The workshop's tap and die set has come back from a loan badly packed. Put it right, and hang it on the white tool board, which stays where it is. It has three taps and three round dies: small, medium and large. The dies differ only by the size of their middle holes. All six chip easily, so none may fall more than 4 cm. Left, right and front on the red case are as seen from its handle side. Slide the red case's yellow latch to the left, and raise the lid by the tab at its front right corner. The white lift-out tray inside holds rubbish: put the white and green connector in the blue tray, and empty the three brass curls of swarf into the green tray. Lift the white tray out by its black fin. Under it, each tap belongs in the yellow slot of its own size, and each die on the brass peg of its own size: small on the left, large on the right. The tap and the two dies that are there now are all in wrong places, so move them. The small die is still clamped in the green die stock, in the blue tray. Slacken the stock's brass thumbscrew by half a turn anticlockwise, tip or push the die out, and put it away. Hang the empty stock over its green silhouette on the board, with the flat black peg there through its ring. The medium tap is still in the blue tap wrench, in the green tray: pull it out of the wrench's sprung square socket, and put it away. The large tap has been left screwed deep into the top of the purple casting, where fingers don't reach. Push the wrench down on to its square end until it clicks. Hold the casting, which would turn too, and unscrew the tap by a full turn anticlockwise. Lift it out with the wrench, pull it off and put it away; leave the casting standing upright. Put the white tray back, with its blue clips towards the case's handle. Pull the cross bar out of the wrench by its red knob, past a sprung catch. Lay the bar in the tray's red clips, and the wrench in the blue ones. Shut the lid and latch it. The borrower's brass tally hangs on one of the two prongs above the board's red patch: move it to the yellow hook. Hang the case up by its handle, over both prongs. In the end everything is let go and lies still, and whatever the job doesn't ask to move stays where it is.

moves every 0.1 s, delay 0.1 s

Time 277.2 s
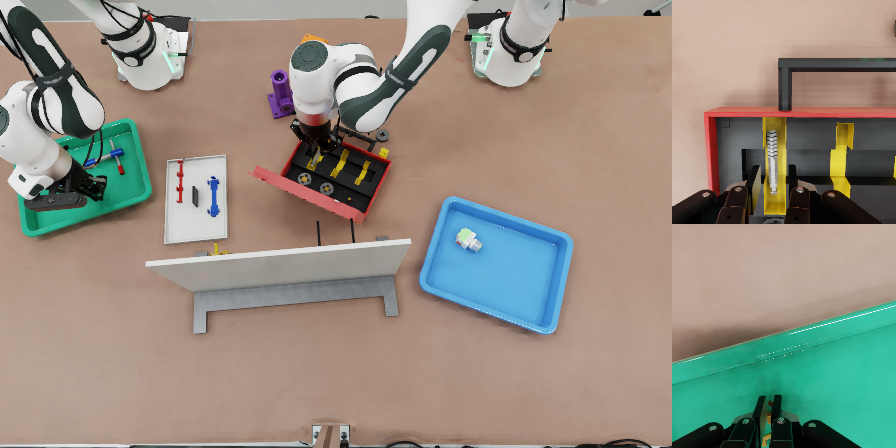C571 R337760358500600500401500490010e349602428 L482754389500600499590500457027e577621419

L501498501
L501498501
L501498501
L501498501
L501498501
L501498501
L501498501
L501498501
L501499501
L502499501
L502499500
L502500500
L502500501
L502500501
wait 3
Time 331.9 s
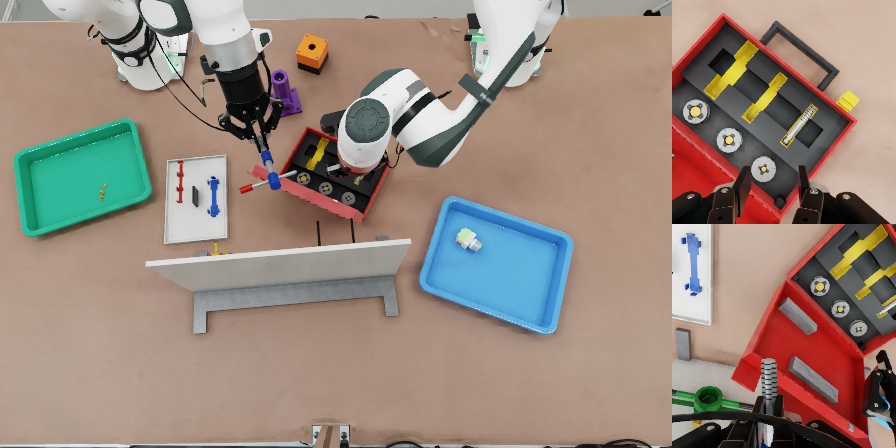C571 R458699362513589456594502533013e359596453 L506731362499597525596494527044e593616414

R511519540494504498490 L499473513510483495500
R512518540494504497490 L499472512510483495500
R513518540495504497490 L499472512510483495500
R514518539495504498490 L498472512509483495500
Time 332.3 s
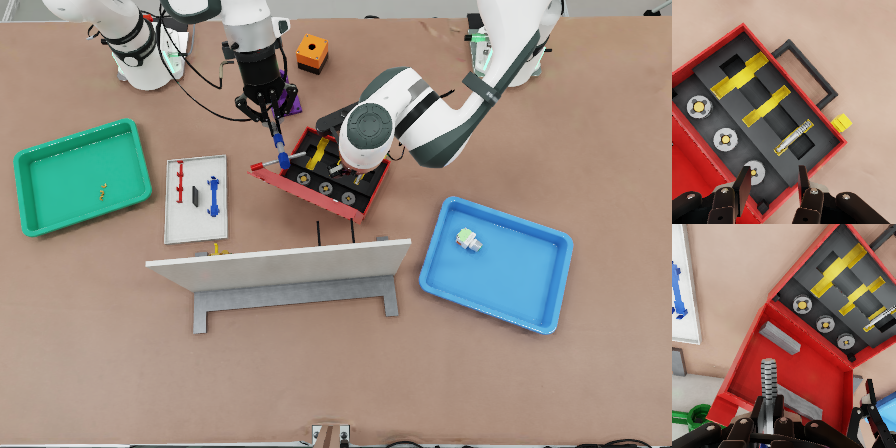C571 R463704374512586451596502528013e361596455 L507727364499595532590487543044e593616414

R515518538495504499490 L498472512509484495500
R517518537494505499490 L497472513510484495500
R519519537494505499490 L497472513510484495500
R521519537494504499490 L496472512510484494500
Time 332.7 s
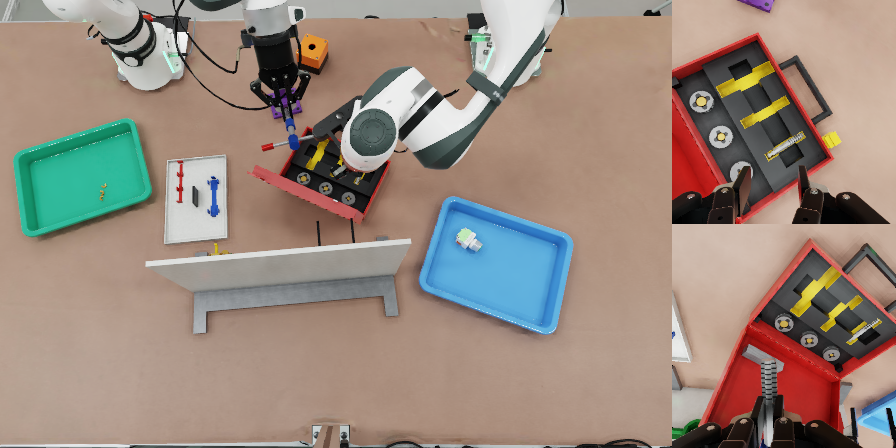C571 R469710386511584447597501522013e365596456 L508723365499593538580478556044e594616413

R525518534493504499490 L496472512510484494500
R529518531493504499490 L495473513510484494500
R532518528493504499490 L494474513510485494500
R535519524493504499490 L494474513510485493500
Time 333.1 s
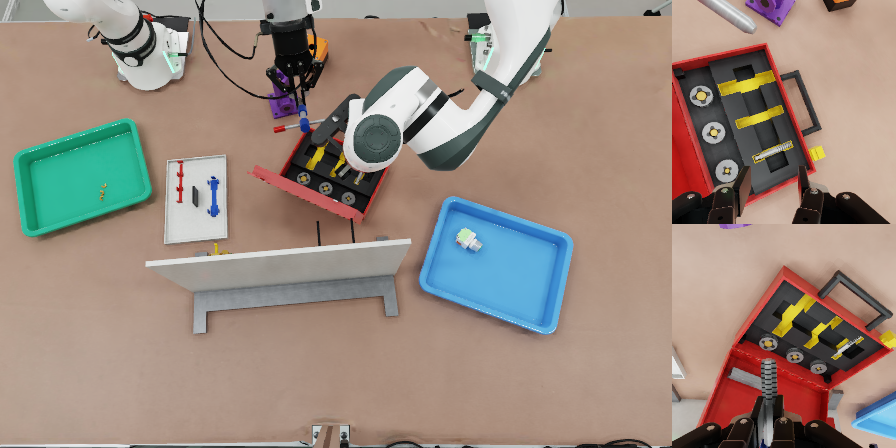C571 R476715398509581442598501517013e373597456 L508718367498590544568469566044e594616413

R538521520492504499490 L493474512510485493500
R540521518492504499490 L492474512510485493500
R542523511492505499490 L491475511510485493500
R545524505492504499490 L491476511511485493500
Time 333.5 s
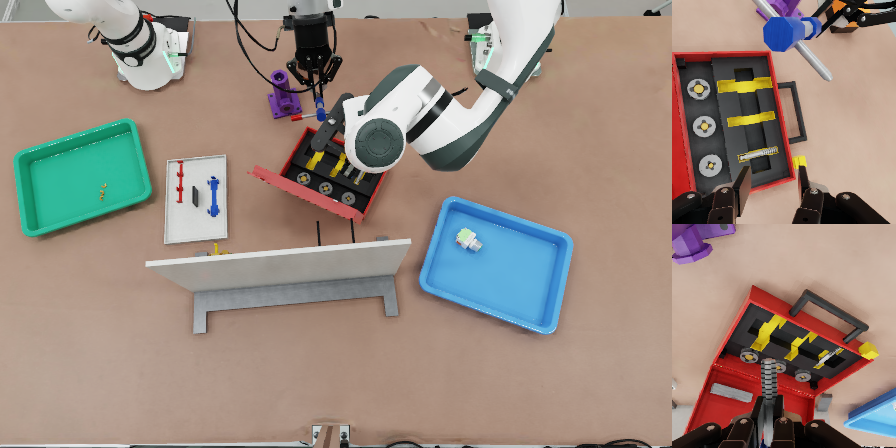C571 R487721405507578437599501512013e386601455 L509714369498587549554459574044e594616413

R545524500492504499490 L491477511511486493500
R542522495492503499490 L490477510512485492500
R538519492492503499490 L489478510512485492500
R531514491493502499490 L488480509511487493500
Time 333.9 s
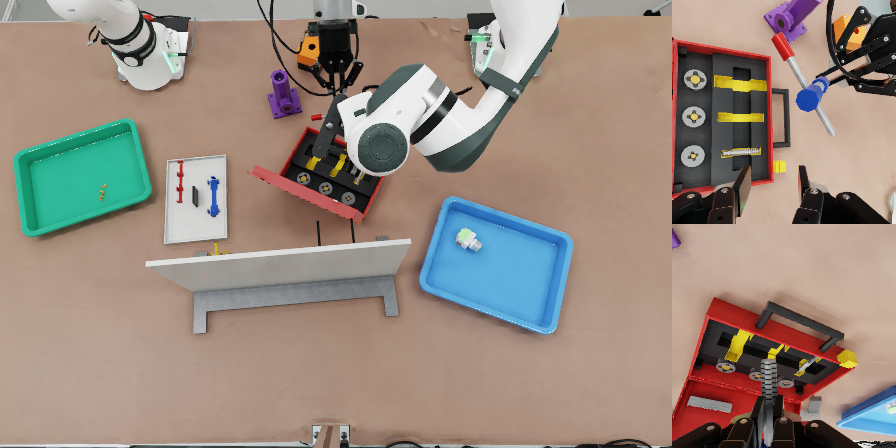C571 R498728406504574433600501507013e399607454 L510709370498584555537450578044e593616413

R521507492495501499490 L487479509512485492500
R511501494496500499490 L487477510513485490500
R505496495496499499490 L487479509511488492500
R501494495496499499490 L487480507510489493500
